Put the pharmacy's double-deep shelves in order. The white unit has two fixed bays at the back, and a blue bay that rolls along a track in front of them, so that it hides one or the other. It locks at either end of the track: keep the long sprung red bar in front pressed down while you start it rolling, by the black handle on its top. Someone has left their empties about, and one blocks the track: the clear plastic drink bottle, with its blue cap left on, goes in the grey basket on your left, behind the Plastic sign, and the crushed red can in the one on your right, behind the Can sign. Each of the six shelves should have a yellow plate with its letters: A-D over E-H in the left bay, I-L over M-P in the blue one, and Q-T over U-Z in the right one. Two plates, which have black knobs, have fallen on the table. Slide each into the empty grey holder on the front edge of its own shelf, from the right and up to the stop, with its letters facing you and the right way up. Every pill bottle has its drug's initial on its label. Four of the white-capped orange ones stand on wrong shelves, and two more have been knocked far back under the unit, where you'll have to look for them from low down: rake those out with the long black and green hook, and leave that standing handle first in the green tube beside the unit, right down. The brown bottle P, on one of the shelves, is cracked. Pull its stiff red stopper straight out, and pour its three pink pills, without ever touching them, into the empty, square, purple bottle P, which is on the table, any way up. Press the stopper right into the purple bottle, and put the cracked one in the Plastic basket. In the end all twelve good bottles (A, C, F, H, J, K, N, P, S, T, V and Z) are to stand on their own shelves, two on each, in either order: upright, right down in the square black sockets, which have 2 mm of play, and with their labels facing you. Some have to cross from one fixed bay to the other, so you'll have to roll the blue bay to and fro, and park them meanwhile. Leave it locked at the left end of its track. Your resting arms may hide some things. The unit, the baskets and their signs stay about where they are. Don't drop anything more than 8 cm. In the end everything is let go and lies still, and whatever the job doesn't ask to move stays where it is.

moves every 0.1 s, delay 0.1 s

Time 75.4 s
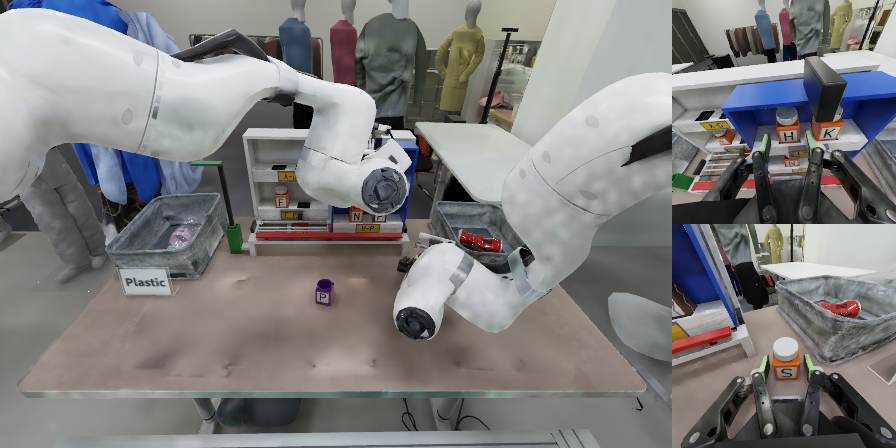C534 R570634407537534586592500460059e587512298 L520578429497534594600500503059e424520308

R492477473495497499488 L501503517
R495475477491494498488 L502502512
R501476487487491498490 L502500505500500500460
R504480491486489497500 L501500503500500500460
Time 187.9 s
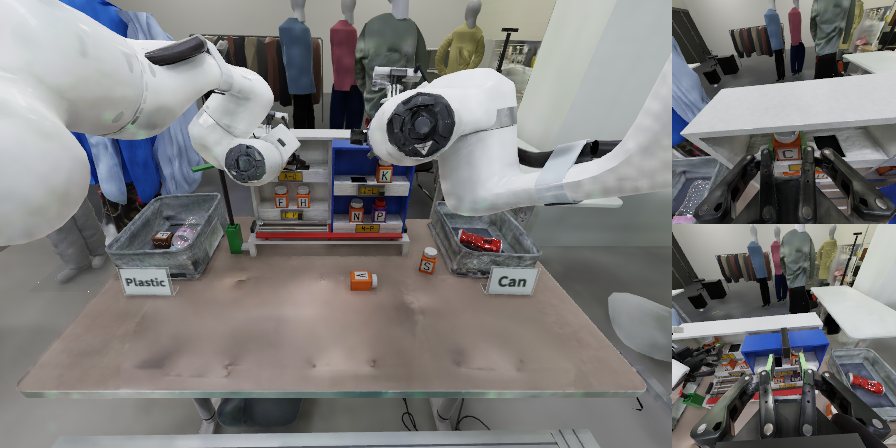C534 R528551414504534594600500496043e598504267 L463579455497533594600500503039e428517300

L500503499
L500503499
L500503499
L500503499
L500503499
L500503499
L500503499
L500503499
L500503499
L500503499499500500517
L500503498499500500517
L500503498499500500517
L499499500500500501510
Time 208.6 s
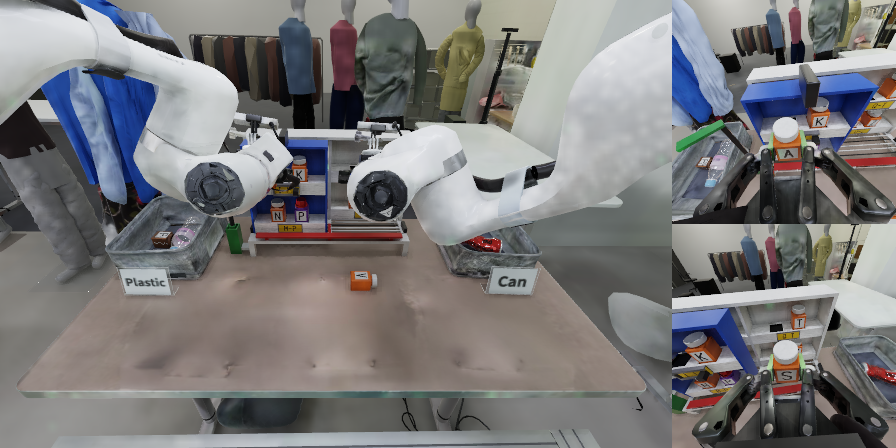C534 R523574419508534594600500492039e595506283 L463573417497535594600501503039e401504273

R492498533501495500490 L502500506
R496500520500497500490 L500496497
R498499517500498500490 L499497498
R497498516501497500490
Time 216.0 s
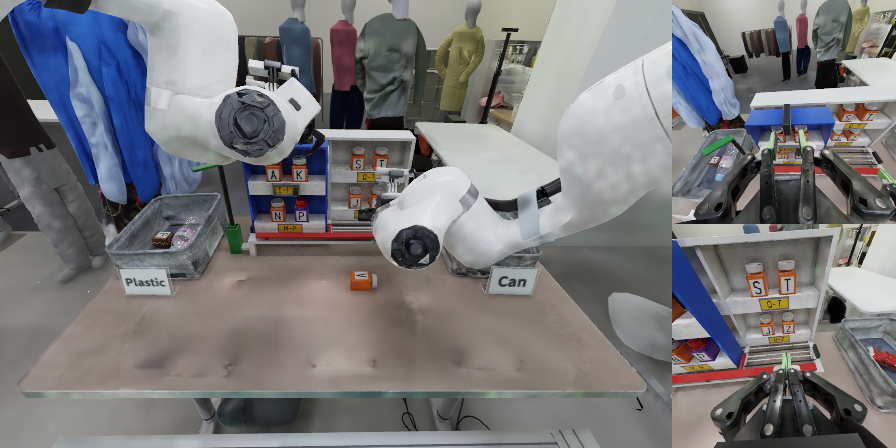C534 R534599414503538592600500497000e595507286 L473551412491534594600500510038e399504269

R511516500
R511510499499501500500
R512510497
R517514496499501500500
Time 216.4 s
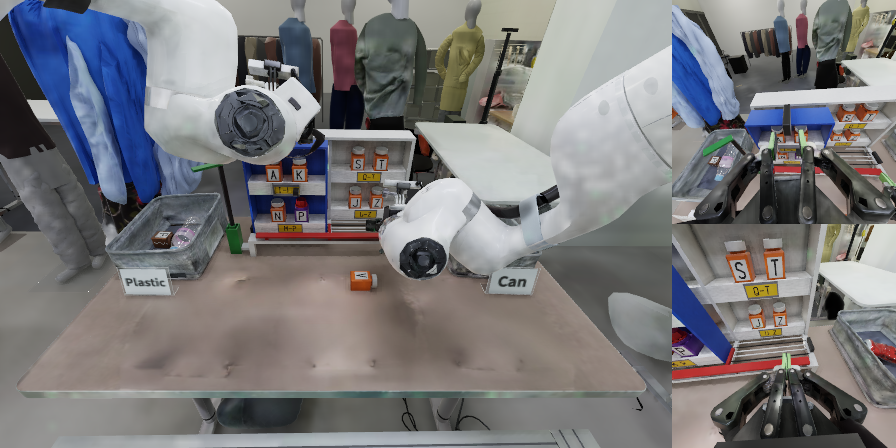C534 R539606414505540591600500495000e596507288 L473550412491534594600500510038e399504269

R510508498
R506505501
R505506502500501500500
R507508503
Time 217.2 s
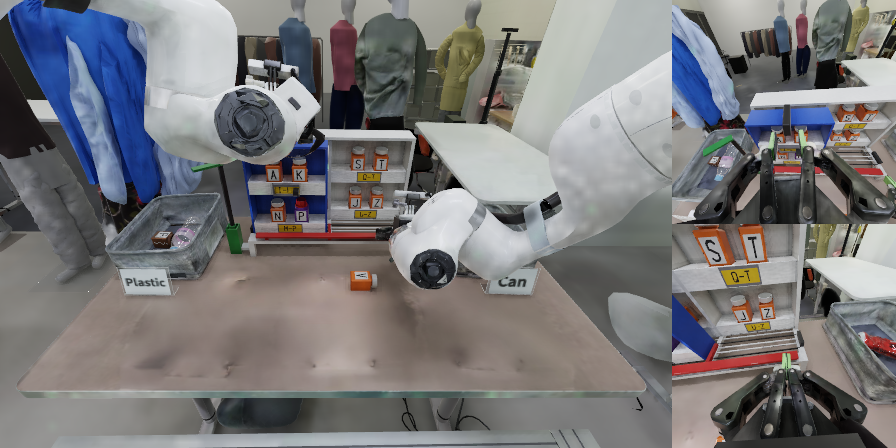C534 R546613415507542591600500493000e596508291 L473550412491534594600500510038e398504269

R504505502
R502503501
hold
hold
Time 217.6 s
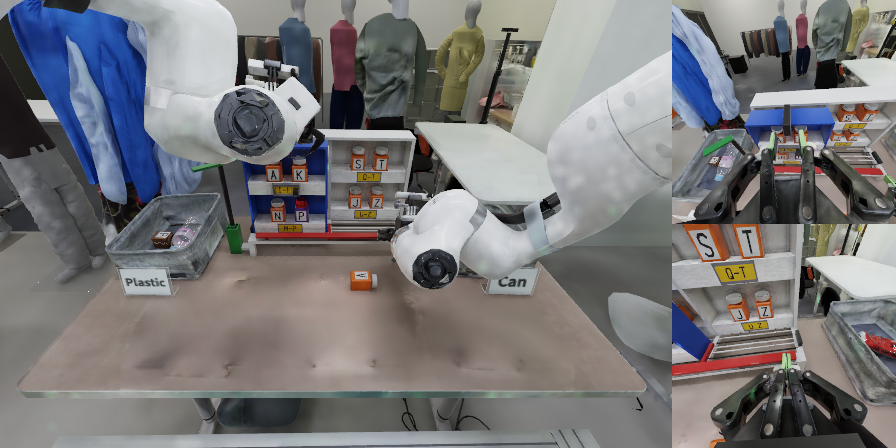C534 R547614416507542591600500493000e596508293 L473550412491534594600500510038e399504269

hold
R499507511 L499504511
R499514521 L498509523
R499517522 L499511531
R499514515 L501509528
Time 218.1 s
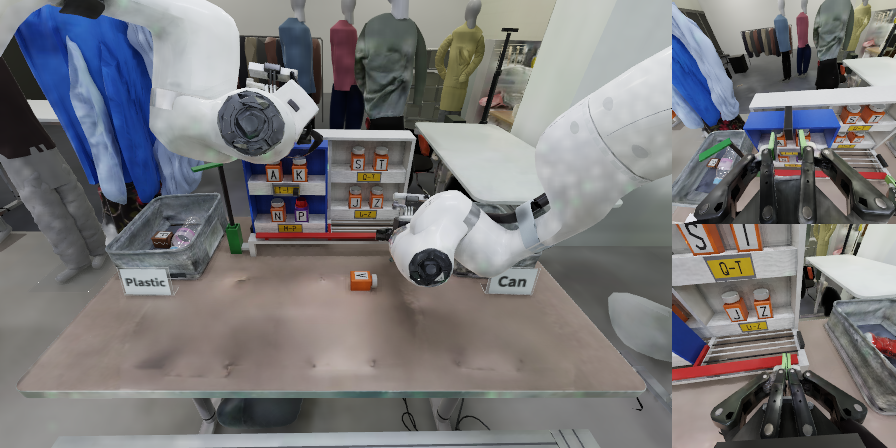C534 R547618421507542590600500493000e596510297 L472553417490534593599500510038e401504271

R499510505 L501504518
R500512501 L500502511
R500510500 L500501506500500500462
R500504500 L501501504500500500462
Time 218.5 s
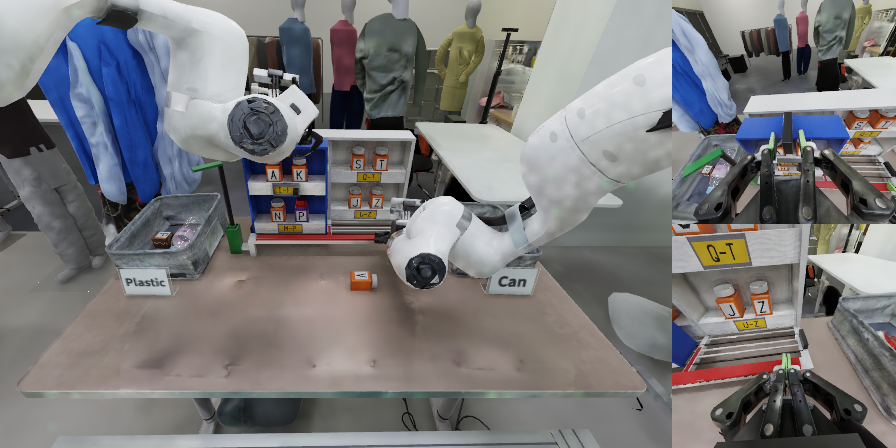C534 R547622423507542591600500493000e595513303 L472555424491534594600500510037e406504276

R500503499 L501501502500500500465
R500503499 L501501502500500500475
R500503499 L500500502500500500482
R500503499 L500500502500500500482
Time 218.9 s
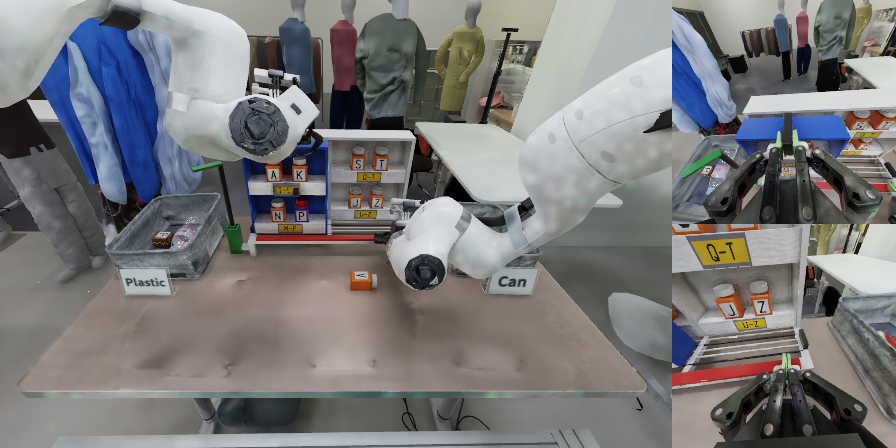C534 R547622423507541591600500493000e595513303 L472555424490534594600500510018e407504276

R500503499 L506500502500500500482
R500503499 L511500502
R500503499 L516500502
R500503499 L516500502
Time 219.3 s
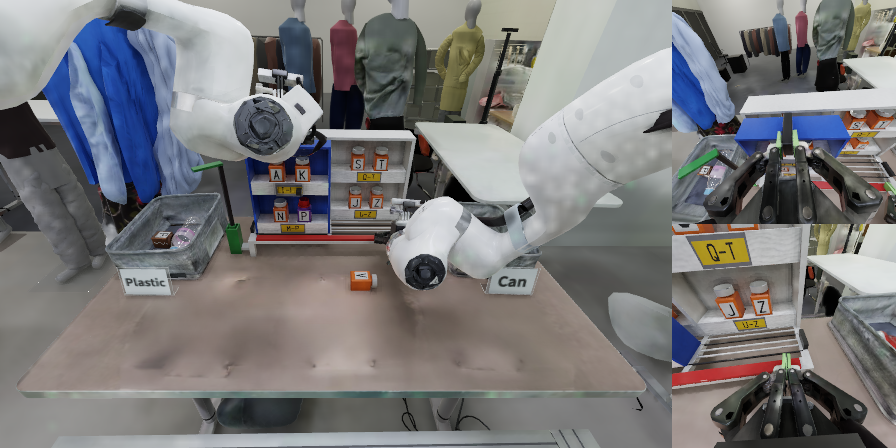C534 R547622423507541591600500493000e595513303 L475555424491534594600500509018e408505277

R500503499 L522500502
R500503499 L528500502
R500503499 L534500502
R500503499 L533500502
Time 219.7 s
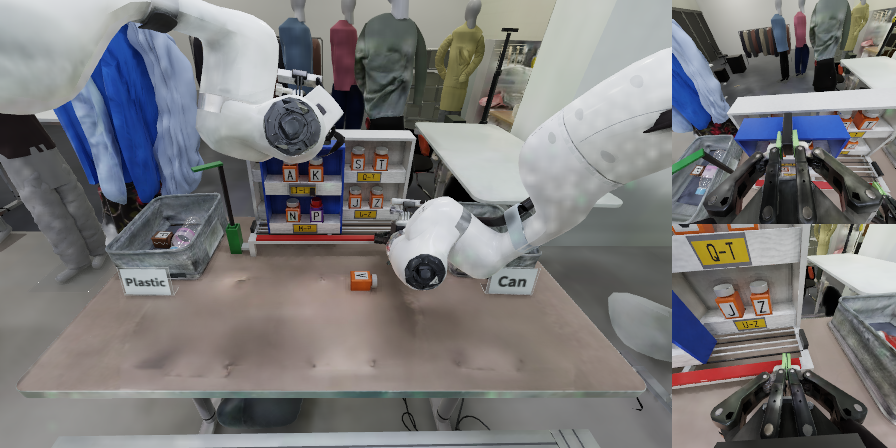C534 R547622423507541591600500493000e595513303 L484555424491534594600500509018e413506279

R501492494 L532500502
R501481490 L532500502
R508472486500501500540 L533500502
R516470486502502500540 L533500503
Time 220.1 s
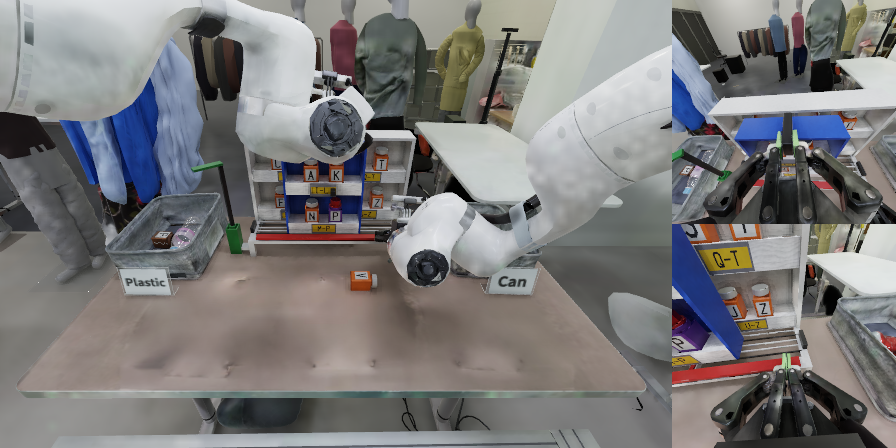C534 R547618421506542590600500493002e596511299 L498555425491534594600501509018e422508283

R521473486502502499540 L533500503
R521473486502501500540 L533500503
R520471486503501500535 L533500503
R521472487503501500526 L533500503
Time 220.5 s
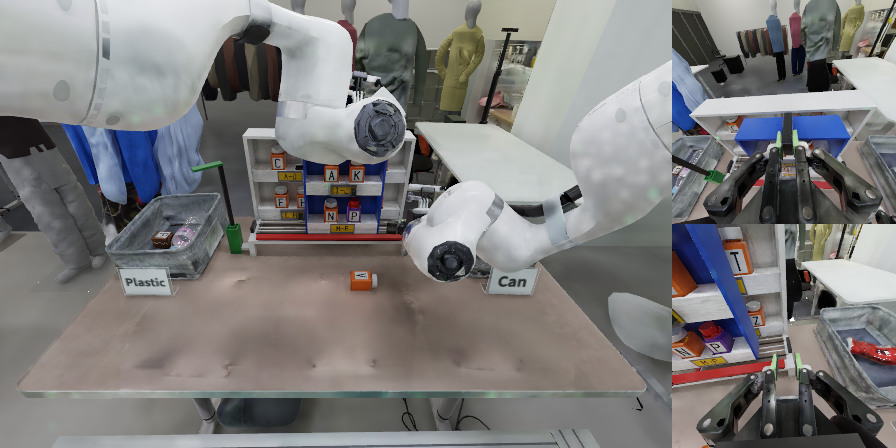C534 R555607415508540591600500491035e598506286 L511555425491534594600501509018e430512287

R520473486503501499517 L533500503
R520473487502500499508 L532500503
R513483492 L518500502
R511485493502500500500 L510500502
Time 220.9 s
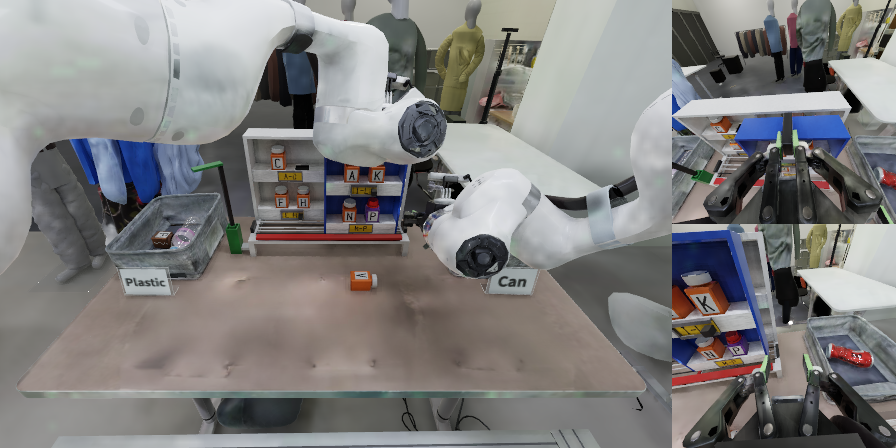C534 R562598410509538592600500490057e600504273 L524555425491534594600501509018e438516290

R511485493 L505500502
R514480491503501500500 L508500502
R509487493 L506500502
R506492496 L504500502
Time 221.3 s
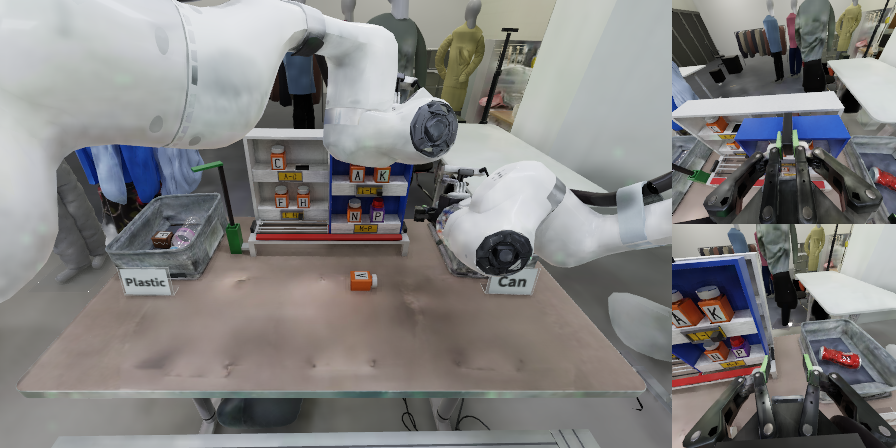C534 R567592408510536593599501490057e601504266 L527555425491534594600501509018e440518291

R505491497 L503500502
R507488496 L504500502
R507490496 L504500502
R506492496501501499500 L502500502
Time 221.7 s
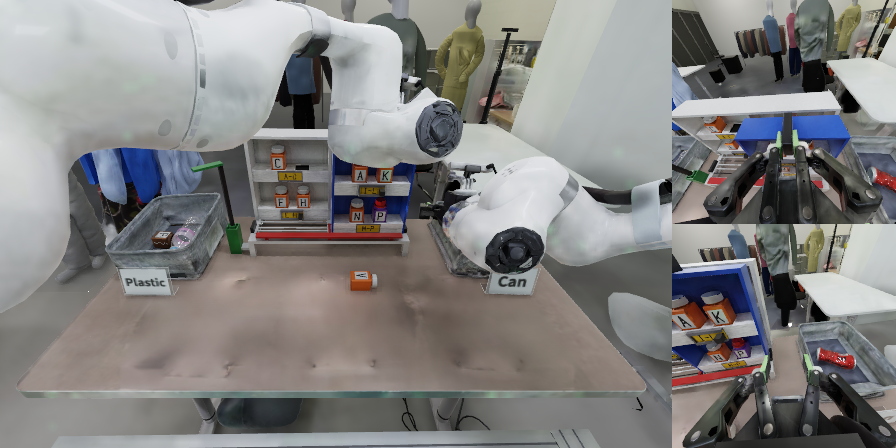C534 R569590406509536593599501490057e602504262 L529555426491534594600501509018e442519291

R505492497 L502500502
R505491496 L503500502
R505492497 L503500502
R504494498 L503500502
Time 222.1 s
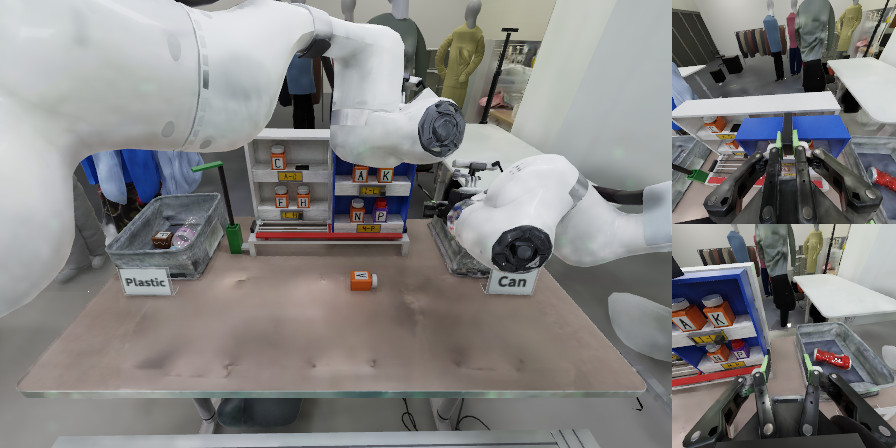C534 R570588405510535593599500489057e602504260 L529555426490534593600501510018e442519291

R502496499 L503500502
R501497499 L503500502
R501497500 L503500502
R501497500 L503500502
R501497500 L503500502
R501497499 L503500502
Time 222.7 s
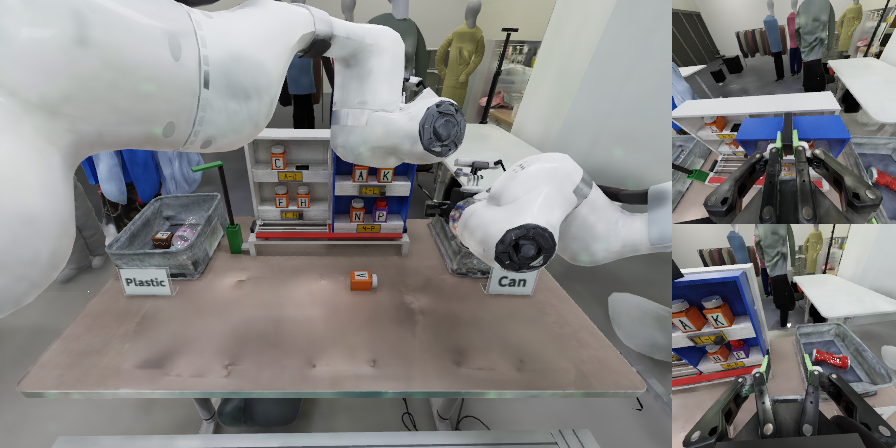C534 R571587405510535593599500489057e602504259 L529555426490534593599501510018e442519291

L503500502
L503500502
L503500502
L503500502
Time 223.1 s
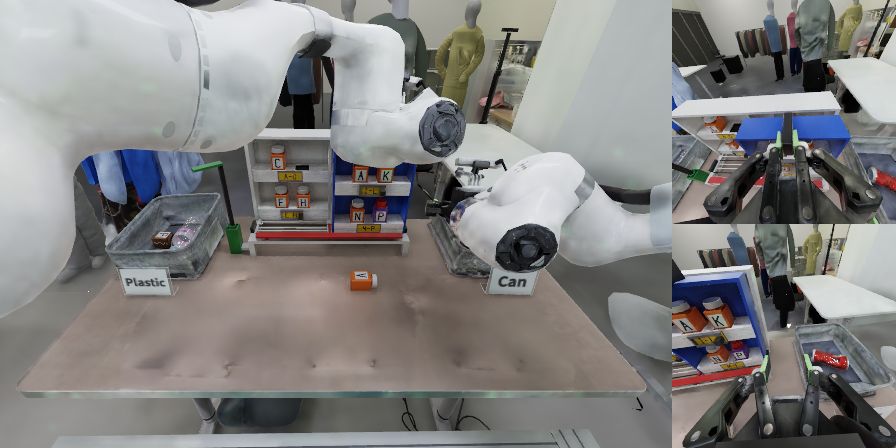C534 R571587405511535593599500489057e602504258 L529555426490534593599501510018e442519291

L503500502
L503500502
L503500502
L502500502
L501500502501500499518
L501500502501500499518
L501500502500500499518
L500500501500500500511
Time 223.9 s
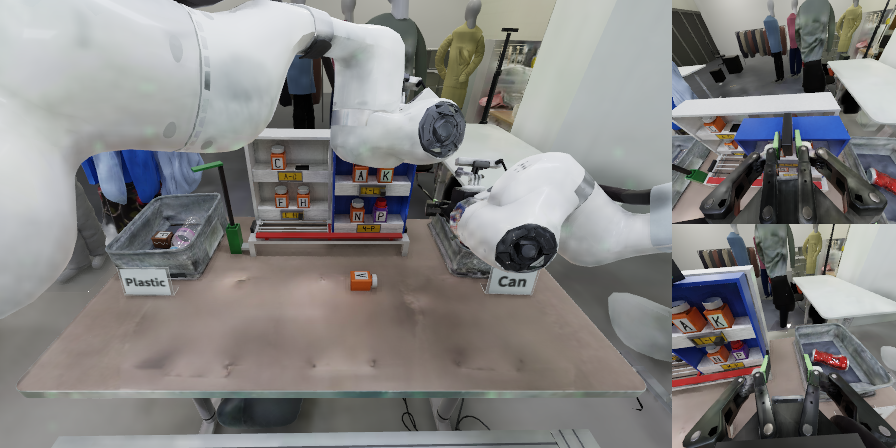C534 R571587405511535593599500489057e602504258 L529555426490534594599500510031e442519291

L501496488
L502492476
L499493468500500500520
L496498469500500500519
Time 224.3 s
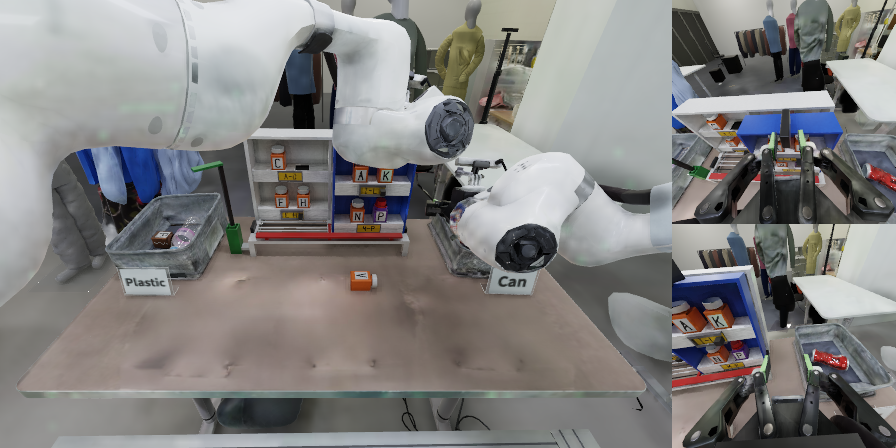C534 R571587405511535593599500489057e602504258 L531553420491534594600500510038e440517289

L490515480500501500516
L487524488501502500507
L485529495
L486527497500502500500
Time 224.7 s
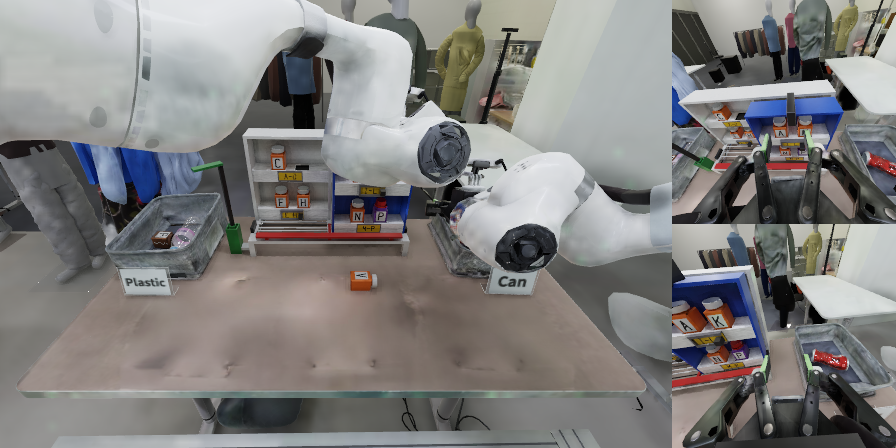C534 R571587405511535593599500489057e602504258 L527560412492534594600500508056e436514285

L492514498
L494512499500502499500
L493513500
L491519501
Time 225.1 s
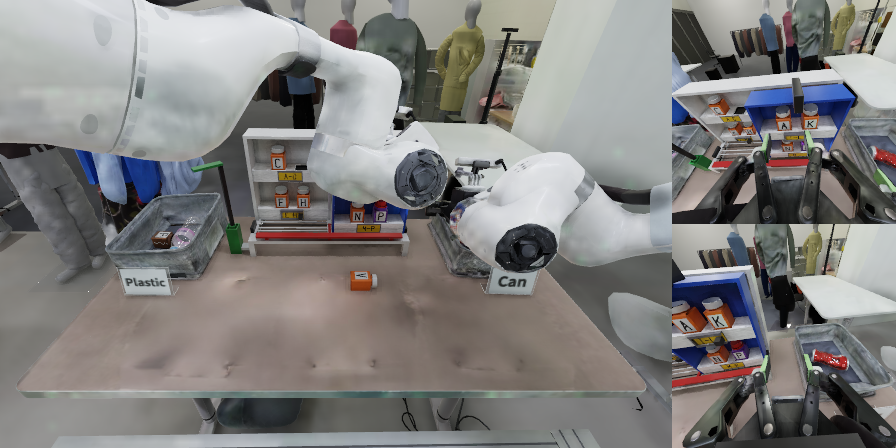C534 R571587405511535593599500489057e602504258 L524567412494534594600500506056e434513284

L495510500500501500500
L499505503
L498506505
L497508507500501500500
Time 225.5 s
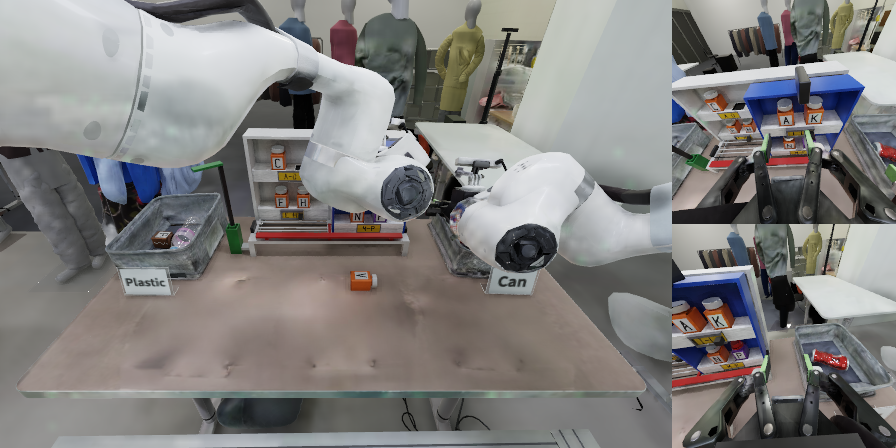C534 R571587405511535593599500489057e602504258 L522571413495534594600500505056e434513285

L499506505
L499504504
L499505504
L500506505501501499500
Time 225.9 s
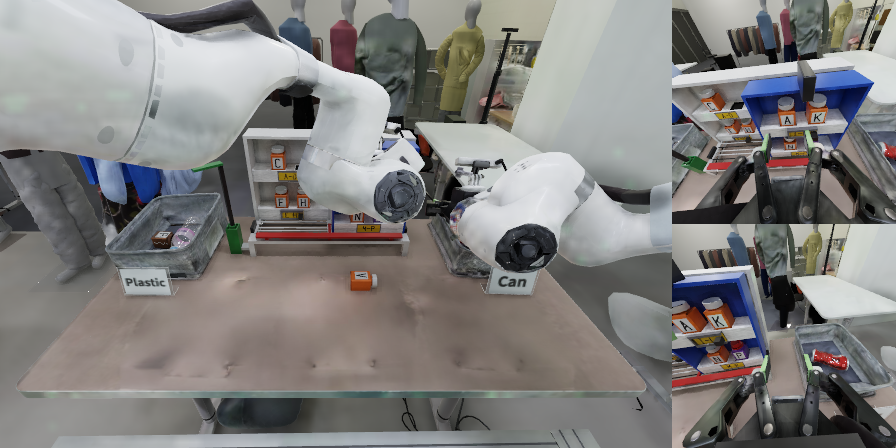C534 R571587405511535593599500489057e602504258 L521574415496535594600501504056e434513286

L500503504
L499501502
hold
hold
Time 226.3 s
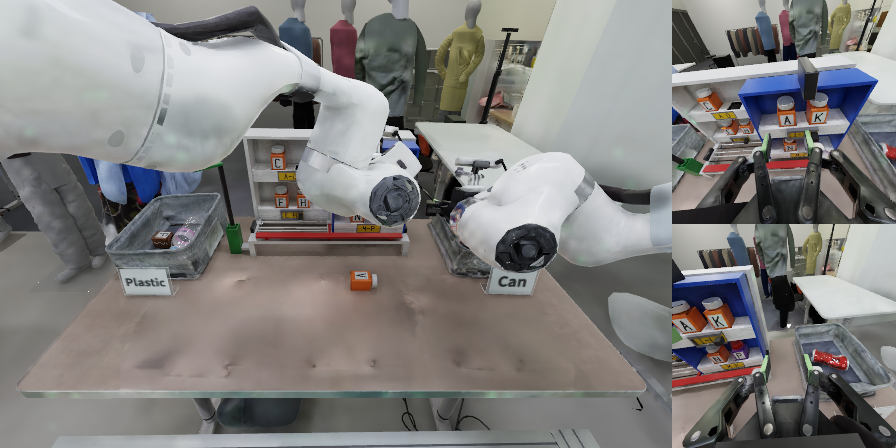C534 R571587405511535593599500489057e602504258 L521575416497534594600500503056e435514287

hold
L499503513
L499506527
L500508535
L502506532
L502502525
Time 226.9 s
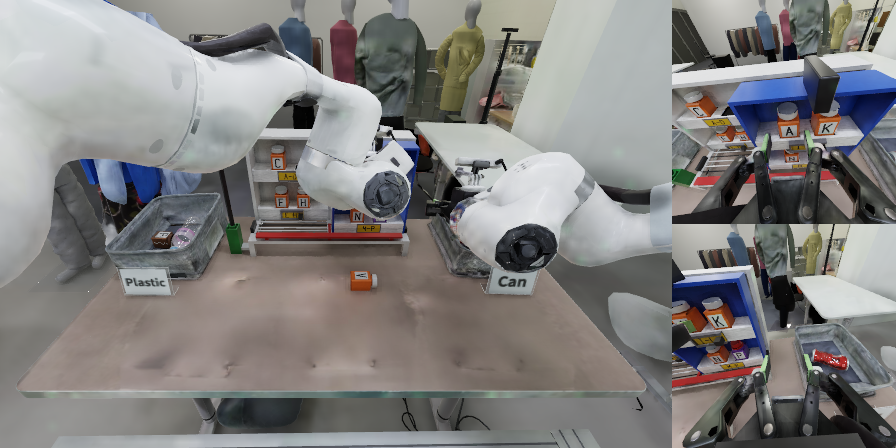C534 R571587405511535593599500489057e602504258 L520578426497534594600500503056e439518292

L501502524
L500504518
L501502512
L502500505500500501460
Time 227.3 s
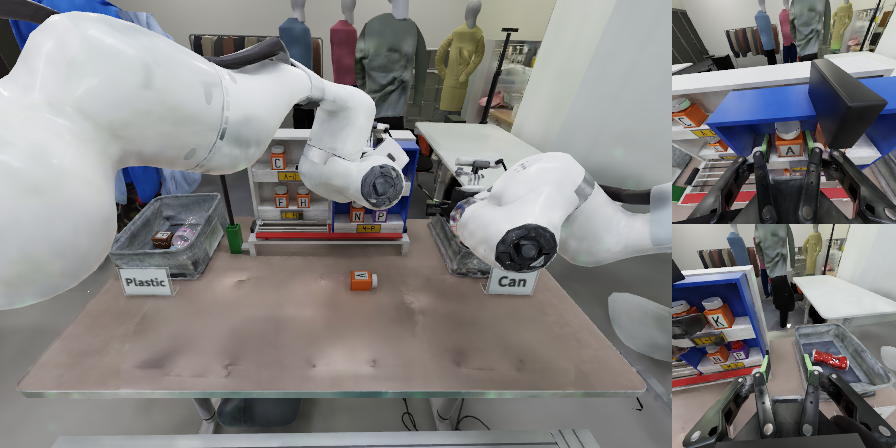C534 R571587405511535593599500489057e602504258 L520579435497534594600500503056e442522297

L501500503499500501460
L500501501499500500460
L500500501500500500460
L500500500500500500461
